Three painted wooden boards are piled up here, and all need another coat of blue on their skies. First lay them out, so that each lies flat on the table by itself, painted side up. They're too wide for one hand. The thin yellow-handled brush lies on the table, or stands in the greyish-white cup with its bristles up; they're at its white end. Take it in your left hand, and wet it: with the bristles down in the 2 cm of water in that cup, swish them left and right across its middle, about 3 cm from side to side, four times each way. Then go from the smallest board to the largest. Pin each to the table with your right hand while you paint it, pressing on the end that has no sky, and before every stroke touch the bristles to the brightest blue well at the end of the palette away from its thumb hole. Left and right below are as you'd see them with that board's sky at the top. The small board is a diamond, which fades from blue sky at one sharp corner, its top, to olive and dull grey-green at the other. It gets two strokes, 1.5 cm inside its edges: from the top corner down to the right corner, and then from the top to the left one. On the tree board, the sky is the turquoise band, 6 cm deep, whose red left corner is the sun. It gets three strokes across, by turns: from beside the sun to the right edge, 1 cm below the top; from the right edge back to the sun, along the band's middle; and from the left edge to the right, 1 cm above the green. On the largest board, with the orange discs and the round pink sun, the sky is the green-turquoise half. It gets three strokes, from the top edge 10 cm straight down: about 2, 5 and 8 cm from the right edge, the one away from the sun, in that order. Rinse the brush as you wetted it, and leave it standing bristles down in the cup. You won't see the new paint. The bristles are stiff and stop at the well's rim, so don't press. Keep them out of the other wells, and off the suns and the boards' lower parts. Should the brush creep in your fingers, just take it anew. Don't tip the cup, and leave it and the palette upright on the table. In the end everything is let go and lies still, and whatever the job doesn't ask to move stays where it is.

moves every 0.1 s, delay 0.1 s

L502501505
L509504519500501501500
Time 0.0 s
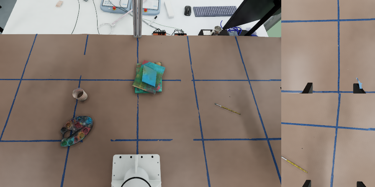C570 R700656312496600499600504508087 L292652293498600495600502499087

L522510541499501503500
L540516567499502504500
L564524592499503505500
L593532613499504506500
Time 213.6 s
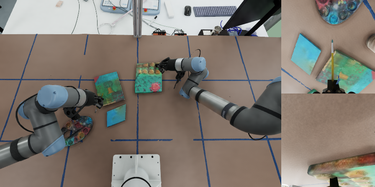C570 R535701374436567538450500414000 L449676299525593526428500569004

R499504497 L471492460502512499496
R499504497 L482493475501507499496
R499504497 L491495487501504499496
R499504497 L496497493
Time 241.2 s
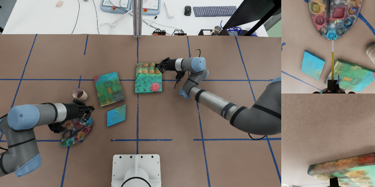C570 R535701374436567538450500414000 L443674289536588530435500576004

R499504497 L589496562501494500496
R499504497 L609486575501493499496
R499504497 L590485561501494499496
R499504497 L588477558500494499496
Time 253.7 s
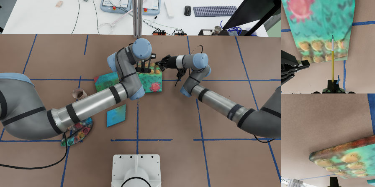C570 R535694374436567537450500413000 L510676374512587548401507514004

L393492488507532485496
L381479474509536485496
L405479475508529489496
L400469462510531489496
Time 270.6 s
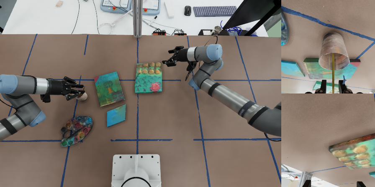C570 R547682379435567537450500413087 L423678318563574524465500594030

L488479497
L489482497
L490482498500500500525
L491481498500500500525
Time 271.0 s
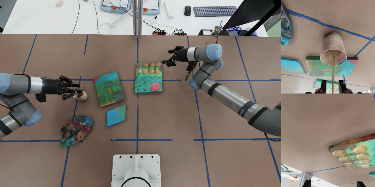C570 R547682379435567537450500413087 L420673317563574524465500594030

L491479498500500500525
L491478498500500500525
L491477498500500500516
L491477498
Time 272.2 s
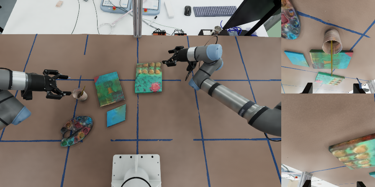C570 R547682379435567537450500413087 L415658316563574523466500594087

L495486499
L497491500
L498496500
L498498500
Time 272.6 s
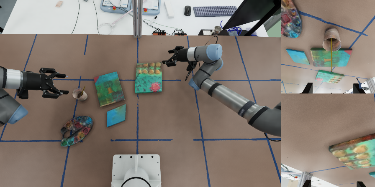C570 R547682379435567537450500413087 L415655315564574523466500594087

hold
hold
hold
hold
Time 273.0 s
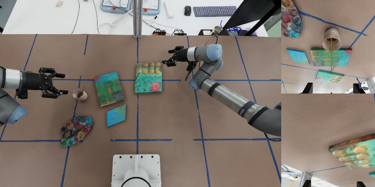C570 R547682379435567537450500413087 L414654315564574523466500594087

hold
hold
hold
hold
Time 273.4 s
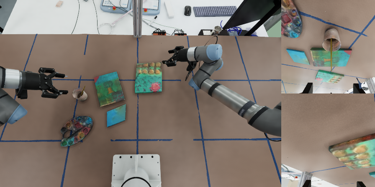C570 R547682379435567537450500413087 L414654315563574523466500594087

hold
hold
hold
hold
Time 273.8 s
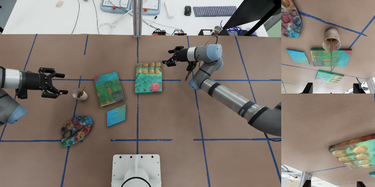C570 R547682379435567537450500413087 L414654315563574523466500594087

done
